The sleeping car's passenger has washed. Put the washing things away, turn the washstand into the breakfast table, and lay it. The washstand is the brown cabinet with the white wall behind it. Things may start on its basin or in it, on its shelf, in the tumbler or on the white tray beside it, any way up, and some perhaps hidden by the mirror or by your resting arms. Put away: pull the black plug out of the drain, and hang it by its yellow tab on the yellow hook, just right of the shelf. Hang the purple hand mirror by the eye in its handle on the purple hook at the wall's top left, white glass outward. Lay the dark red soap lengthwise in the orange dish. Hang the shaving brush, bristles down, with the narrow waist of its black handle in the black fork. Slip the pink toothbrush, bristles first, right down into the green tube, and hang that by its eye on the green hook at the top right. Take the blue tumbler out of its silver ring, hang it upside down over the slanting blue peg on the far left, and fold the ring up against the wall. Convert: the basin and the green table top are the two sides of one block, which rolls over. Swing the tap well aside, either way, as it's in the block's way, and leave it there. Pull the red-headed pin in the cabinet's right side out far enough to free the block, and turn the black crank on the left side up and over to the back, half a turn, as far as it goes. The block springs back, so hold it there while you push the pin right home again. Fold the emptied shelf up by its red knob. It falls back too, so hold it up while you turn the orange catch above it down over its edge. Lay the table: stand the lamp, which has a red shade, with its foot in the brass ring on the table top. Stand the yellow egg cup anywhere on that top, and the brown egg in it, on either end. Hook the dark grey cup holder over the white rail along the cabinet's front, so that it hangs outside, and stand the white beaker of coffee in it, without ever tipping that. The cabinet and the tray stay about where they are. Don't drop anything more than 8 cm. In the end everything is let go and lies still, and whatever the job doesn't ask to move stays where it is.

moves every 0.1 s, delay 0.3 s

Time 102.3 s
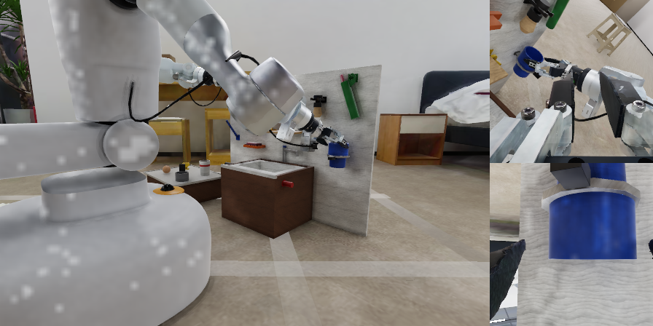C511 R585531482575551542451500587090e508496363 L506473518585520451474436428020e352446549

R505503505
R502502504
R500501503500500500461
R499500502500500500461
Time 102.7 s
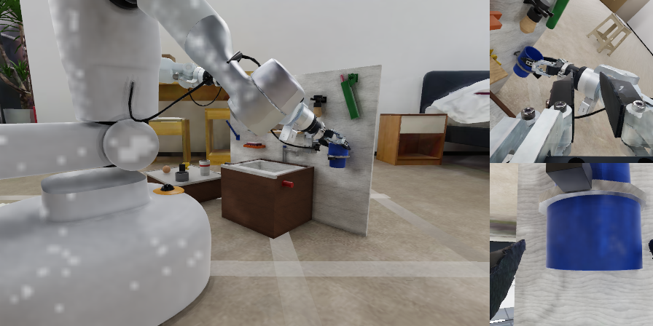C511 R587533483575551542451500587090e509496365 L506473518585520451474436428020e352446549

R499500502500500500469
R500500501500500500484
R500500501500500500484
R500500501500500500484
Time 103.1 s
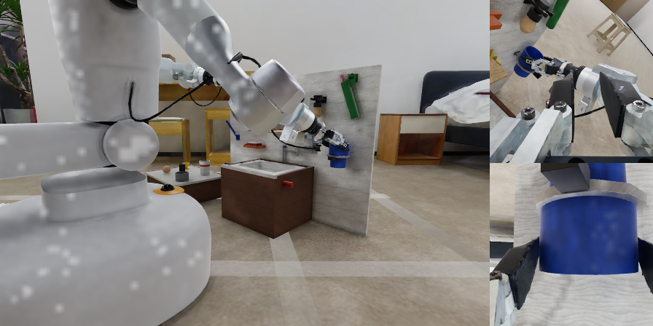C511 R588533483575551542451500587068e509496366 L506473518585520451474436428020e352446549

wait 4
R499489500 L491507494497496500508
R499478500 L482515489495492501508
R501468501 L475522482493492502514
R502466500 L476520480493492502510
R493472502502500504490 L477522481493492502514
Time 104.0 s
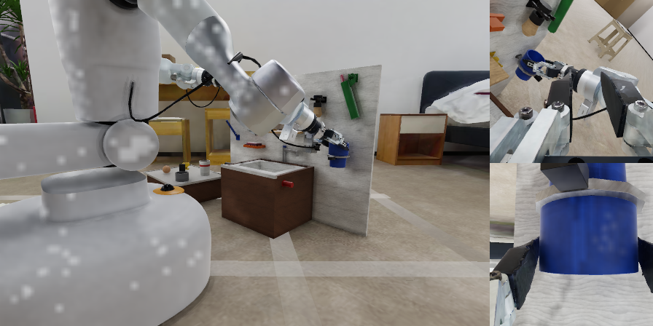C511 R587530484575552542451500587068e510496366 L503475518588518457478434428026e348444547

R483477504503499510490 L477521481492492501510
R473483507504498514490e507494502 L479524482492492501515
R467487511505498516490e508493503 L480526482492492501510
R470489507504499516490 L483528483491492501515
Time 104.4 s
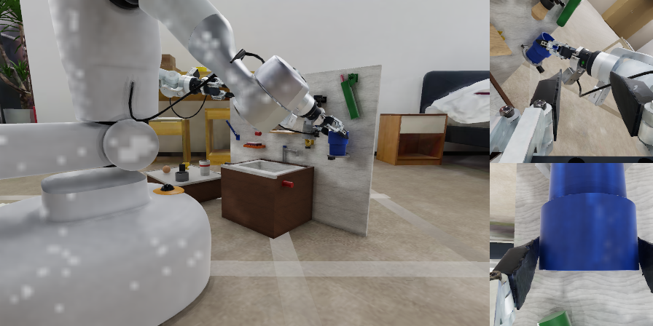C511 R585521483571557541452496588068e511495367 L494483512593515467487427433042e340441543

R471489506505499517490 L486530484491493500510
R469489508505499517490e510491501 L490531485491493499514
R470490507505500517490e514485498 L492533486491493499510
R472490505504500516490 L492534488491494499514
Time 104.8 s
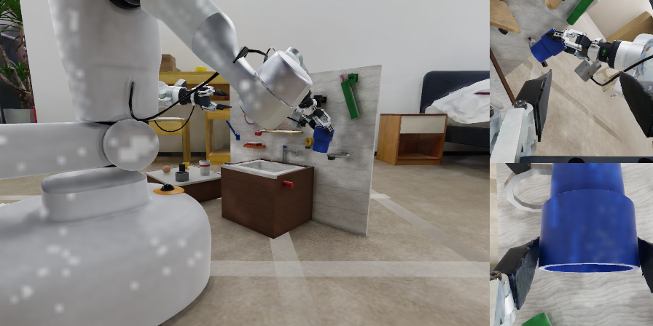C511 R572520486555569546453481586068e513493368 L488491507596511476494421439055e338440542

R472492504504499516490 L493535489491494499510
R471491506505499517490e511486496 L496523494495496500507e503522497
R470491507505500517490e513483494 L498511497e498511496
R473493503503500516490 L501501502
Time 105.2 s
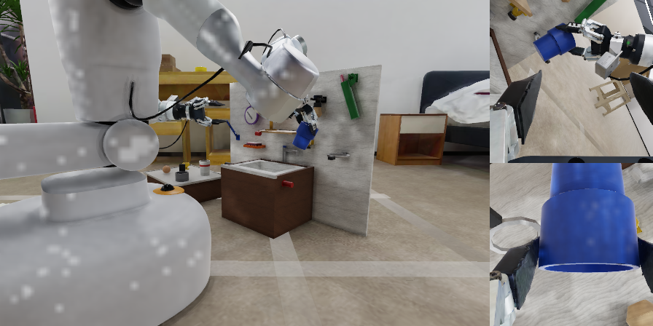C511 R558518489535579551459464584068e517490369 L485503502599505484497414449071e342448543

R471495504503499517490
R472494505504500517490e507490495
R471493506504500517490e508487493
R472496503503500517490
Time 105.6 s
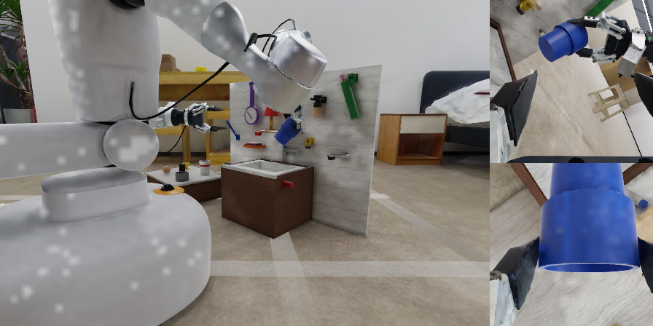C511 R542515492509582556471448580068e520486368 L485507501599505486498412452075e343453542

R472496504503500518490
R471496505504500518490
R470495506504500518490e501496494
R482498504502500511490e505490493
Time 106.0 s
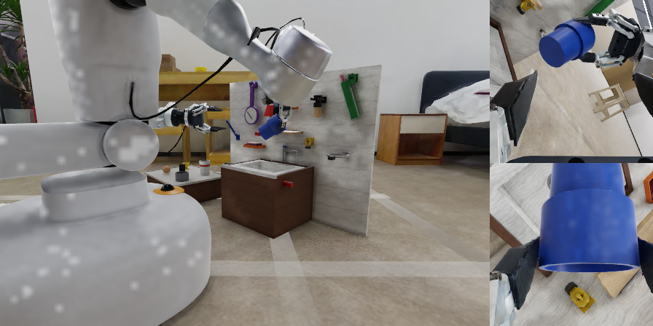C511 R529513494487578561485438577068e521484367 L485507501599505486498412452075e343453542

R488500501501500508490
R483497502502500511490
R481498502502500511490
R490499502501500506490
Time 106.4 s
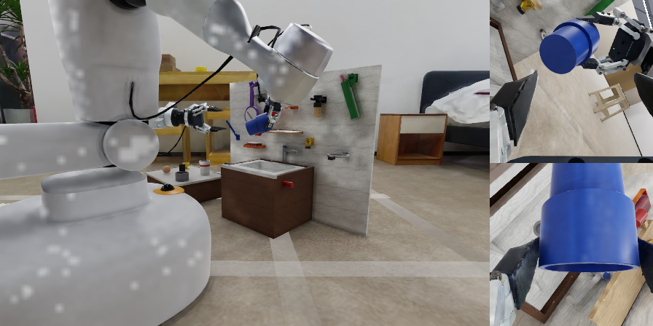C511 R520512496473572564496433574068e521484366 L485507501599505486498412452075e343453542

R492499502501500505490e501497497
R490498502502500506490e501496496
R492499501501501506490 Le496503497
R493500500500501505490 Le496503496
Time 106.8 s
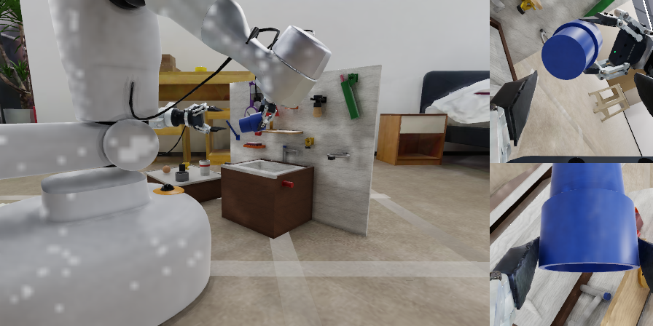C511 R513511498464567565504431572068e520484365 L485507501599505486498412452075e342453542

R493500500501500504490
R492499501501500505490
R493499502501500505490
R495499502501500504490
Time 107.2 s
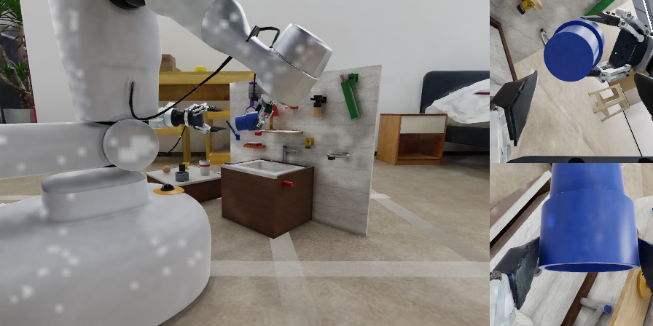C511 R510510498460563566509431572068e520484364 L485507501599505486498412452075e342454542

R497499501
R499498501
R499498501
hold
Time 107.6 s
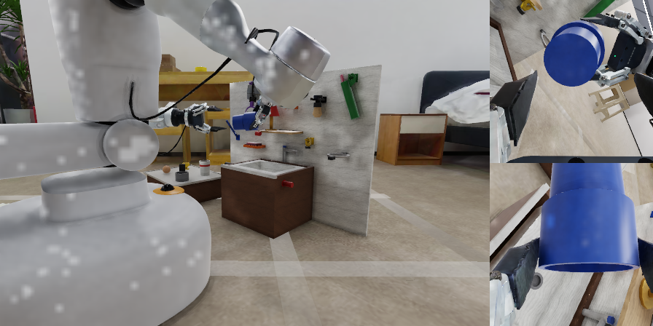C511 R507511498456561566512431571068e519485364 L485507501599505486498412452075e342454542

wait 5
L511504501499505495500
L520507502499509491500
L520509508500506492500
L517506507500502495500
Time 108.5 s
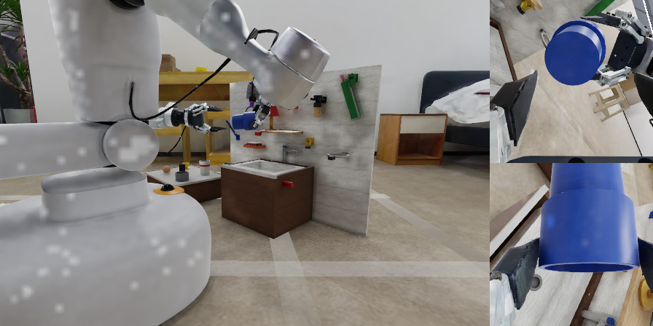C511 R507510498456560567512431571068e519485364 L485507500599504484496412452075e342455542

L515502502500501497500
L514499500500502498500
L510499500
L508498501
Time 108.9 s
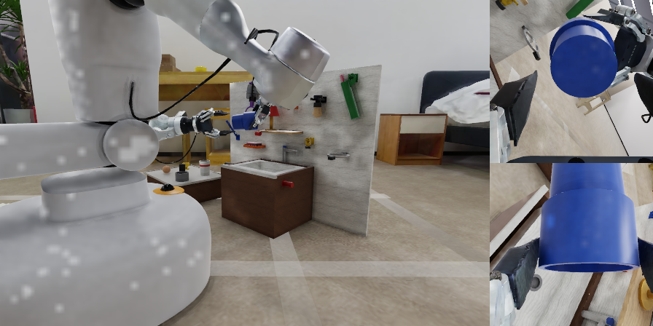C511 R507510498456560567512431571068e519485364 L492510501597494477484413454075e348464542

L507498500
L508497499
L508498499
L508498499
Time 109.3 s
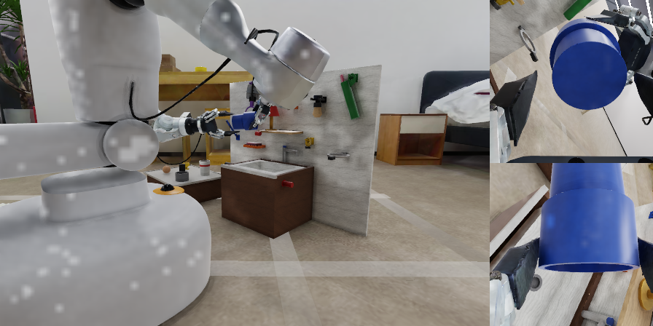C511 R507510498456560567512431571068e519485364 L497510500597493475482413455075e351467542

L505498500
L502498500500500499464
L501499501500500500464
L500499501500500500473
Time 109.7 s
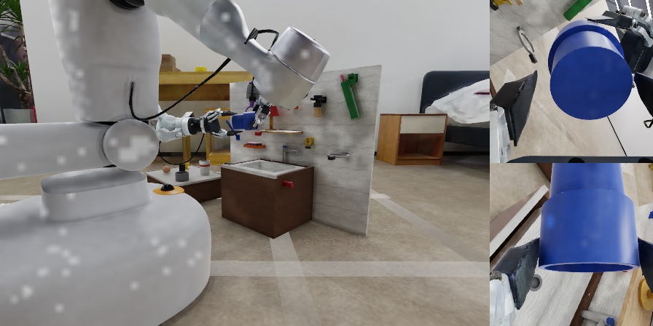C511 R507510498456560567512431571068e519485364 L499510500597493475482413455075e353469542

L500500501500500500484
L500500501500500500484
L500500501500499500484
hold
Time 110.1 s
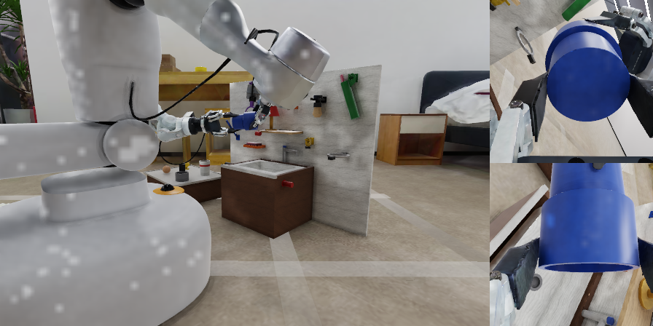C511 R507510499456560567512431571068e519485364 L499509499597493475482413455056e353469542

hold
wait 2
R500500499500500500514
R500500499500500500514
R501501499500500500512
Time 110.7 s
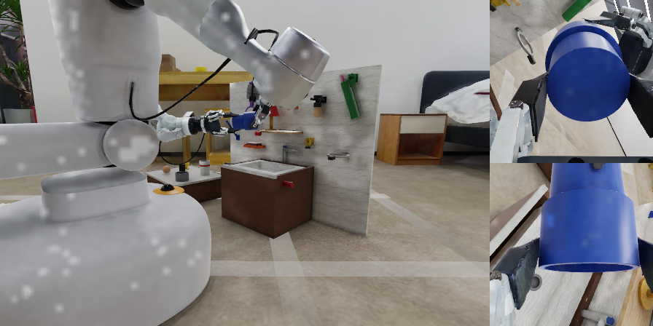C511 R507510499456560567513431571068e519485364 L499509499597493475482413455056e353469542

R502501500500500499505
R502501500
R502501500
hold
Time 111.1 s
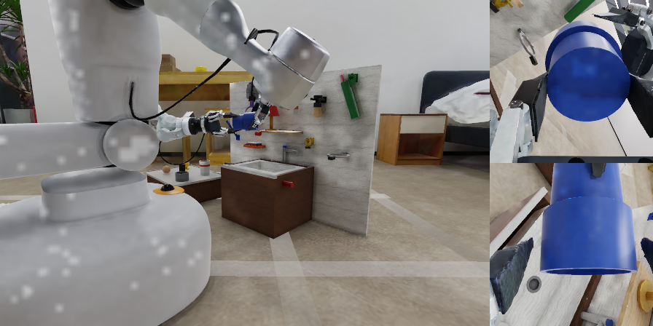C511 R507510499456560567512430571080e519485364 L499510500597493476483413454056e353469542

hold
R507491490
R514482480
R513486484
R512486484
R511482479
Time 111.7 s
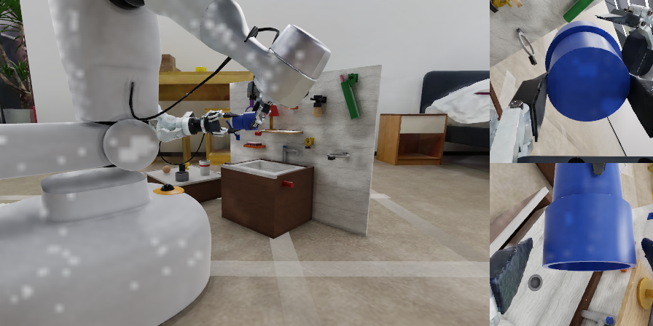C511 R509507495455560567512431571081e520483362 L499510500597493476482413454056e353469542

R512487485 L495498513503498506490
R506495495e505488493 L490496526505495511490
Re504490496 L488489533507493512490
L488489529507493512490
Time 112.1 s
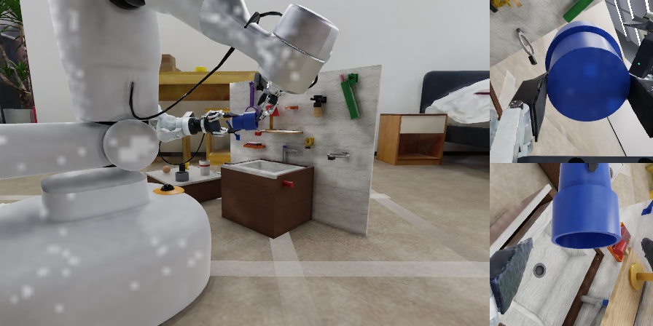C511 R514501489456560567512430571081e521479357 L498511501597498477487413453056e351465543

L489489529506493512490
L489489529506493512490
L489489530507493512490
L488489530506493512490
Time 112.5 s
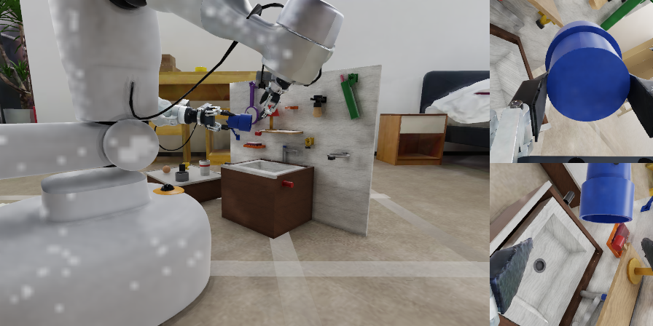C511 R514501489456560567512430571081e522476355 L493509514598516487506416445056e344453543

L488489530506494512490
Re503493497 L489489530507494512490
Re503493497 L490489531507493512490
L489489531507493512490
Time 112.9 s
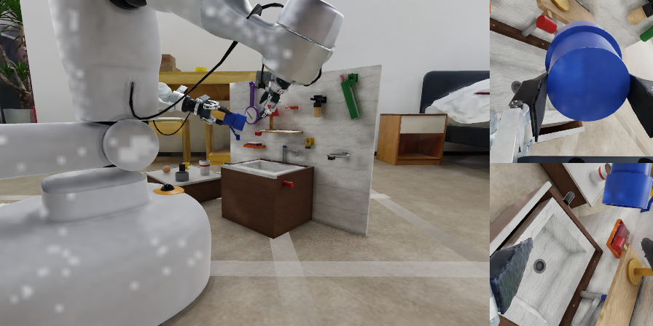C511 R514501489456560567512430571081e522476355 L487507528593538500530426440056e337440541

L489489531507493512490
L489489531507493512490
L489489531507493512490
L489489532507493511490
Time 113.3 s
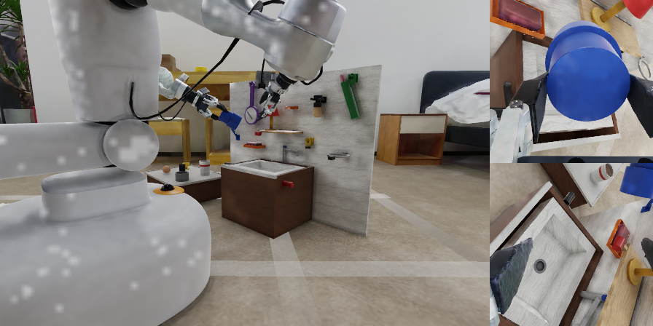C511 R514501488456560567512430571081e522475355 L481505542583555514550440438056e334435539

L490489532507494511490
L490491532507493512490
L491491532506493511490
L494491525505495509490
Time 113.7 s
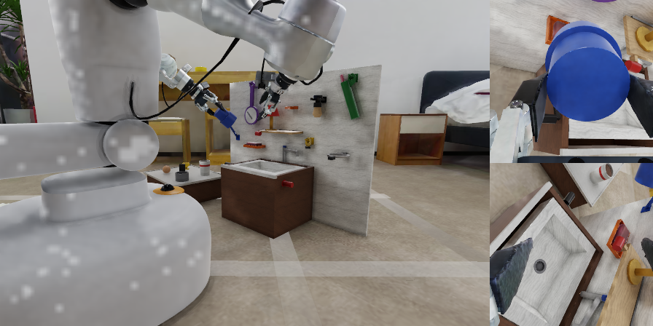C511 R514501488456560567512430571081e522475355 L475503554569567527566457438056e335435539

L495492522504495507490
L498495512502497503490
L498496511502498503490
L496497512503498504490
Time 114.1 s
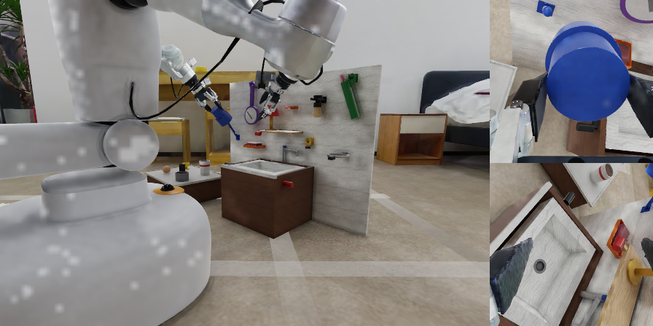C511 R514501488456560567512430571081e522474355 L472501564557574537576471441056e338438542

L497496511502498503490e506511503
L498497509502498503490e505510502
Re502495498 L498497509502498502490
Re502495498 L498497508501498502490
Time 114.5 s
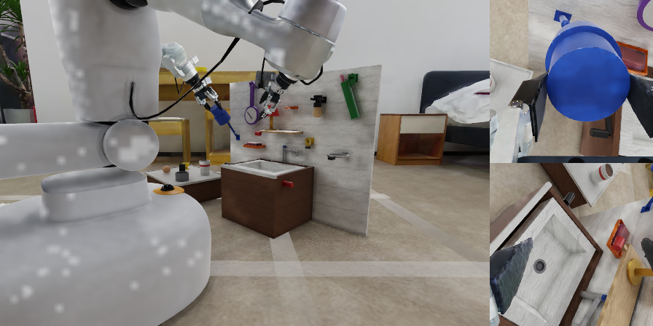C511 R514501488456560567512430571081e523474355 L470500569551576541579478443056e341441543

L497498508501498503490
L498497507501498503490
L499497505
L501498503
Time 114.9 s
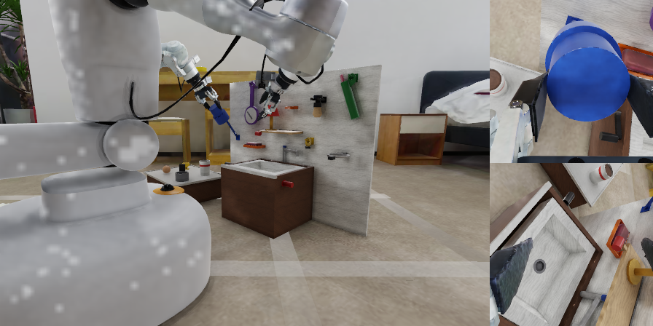C511 R514501488456560567512430571081e523473354 L469500571547577543581482444056e342443544

hold
hold
hold
hold
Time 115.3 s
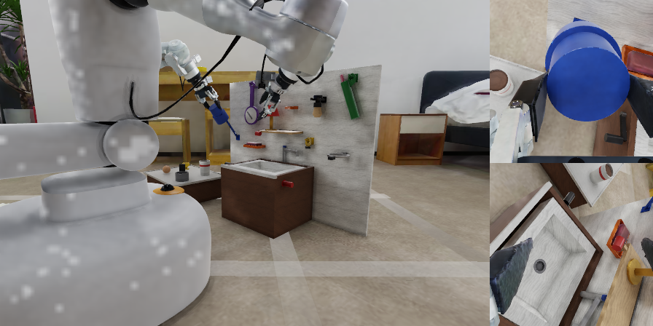C511 R514501488456560567512430571081e523473354 L468499573545577544582484445056e344444545

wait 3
L504507503
L508515506
L511523509
L512526511
L512525512
L509522511
L507518509
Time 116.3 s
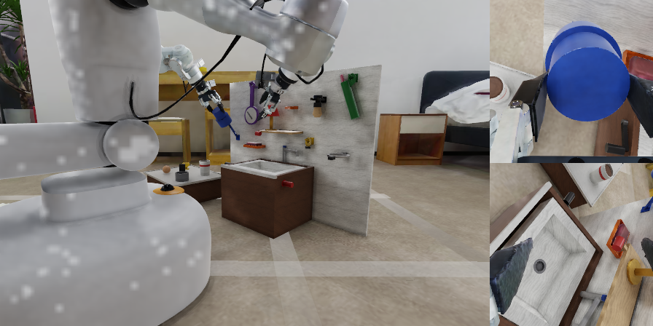C511 R514501488456560567512430571081e523473354 L473504576546577545582484445056e347448546

L503511504
L503510503
L504510504
L503511503
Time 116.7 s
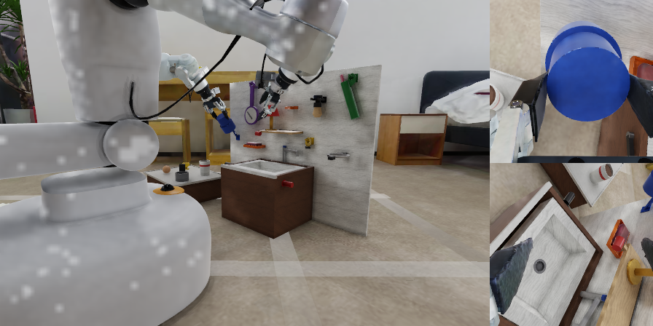C511 R514501488456560567512430571081e523473354 L476511580545577545582483445056e351452547

L502509503
L502507502
L502507502
L502507502
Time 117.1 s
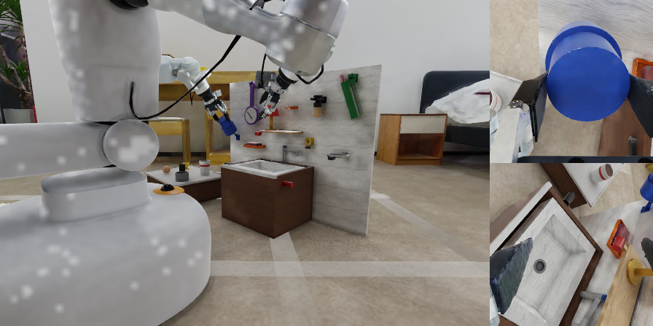C511 R514501488456560567512430571081e523473354 L478514581545577545582483445056e353453548

L502508503
L501506501
L500504500
L499503499
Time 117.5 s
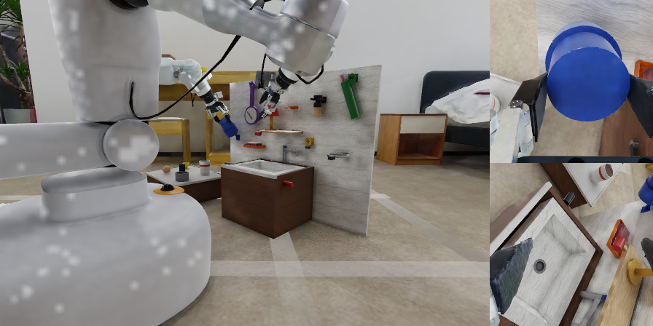C511 R514501488456560567512430571081e523473354 L479516583545577545582483445056e354455548

L499502499
L499502499
L499502499
hold
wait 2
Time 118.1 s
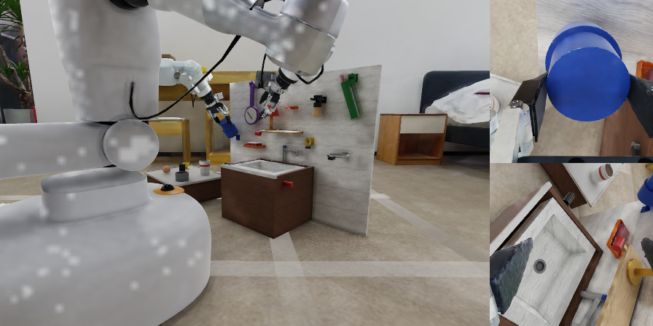C511 R514501488456560567512430571081e523473354 L479517583545577545582484445056e354455548

hold
R506513495498505501495 L500501500
R512525491496509501495 L500503500
R514532486495511501490 L500503500500500500514
R513531486496511501492 L500501500500500500514
R513532486495510500489 L493489494500500500512
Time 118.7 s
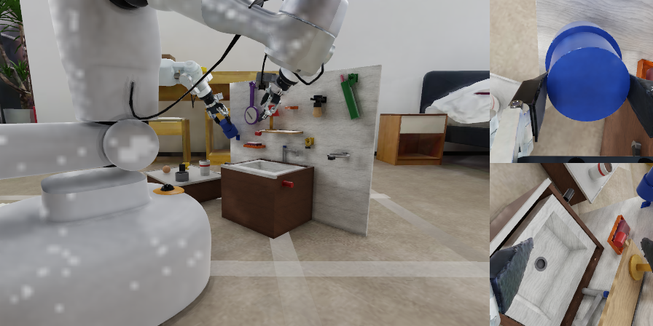C511 R517505487460561568517432571078e522473352 L479518583545577545582484445056e354455548

R514531487495510500492 L486477487500500500505
R507519492497506501495 L491480490
R507521490497506501492 L493481488503502500500
R513526489497509501494 L487480484505504501500
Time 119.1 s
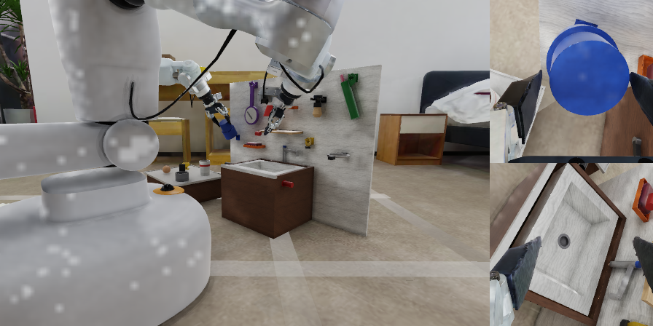C511 R522516483469565570527435571068e519472346 L477516581545578544582484446068e352454548

R515532486495511501490 L491488485510508501500
R515533486495511501492 L497501489514511502500
R514532486495511501489 L497513487514511503495
R514533485495511501492 L496513488514511503495
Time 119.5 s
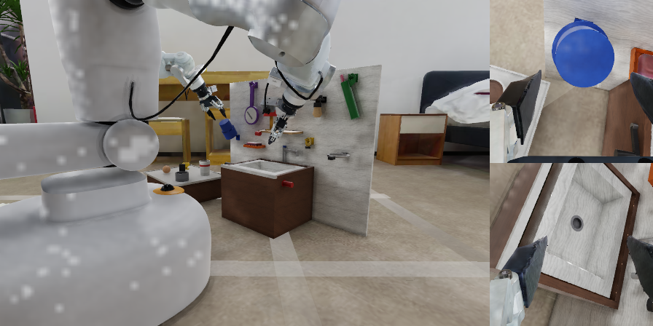C511 R526524480477567570535438570059e516471342 L473508577546575548580488441069e347449546

R514533486496510501489 L496514488513511504494
R514534486495510501492 L496514489514511504500
R514534486495511501489 L497514489514511503495
R513532487496511501493e491511498 L496515489513511504500
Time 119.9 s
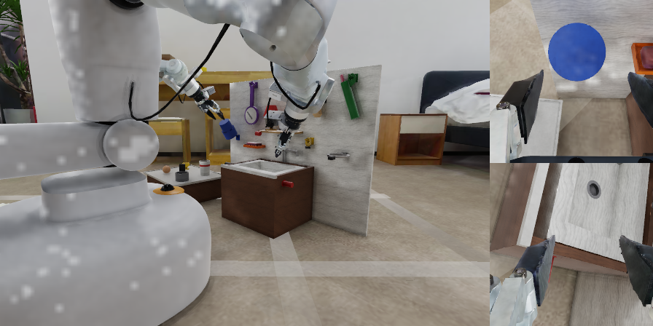C511 R533538474488571569548443567046e513472339 L472510573553563556568508427065e343447544

R512533487495510501490e490512499 L496514490514511504495
R514531488496511501492 L496514490514511503500
R508518494498507501495 L496515489513510504495
R501508497 L495515491514510504500
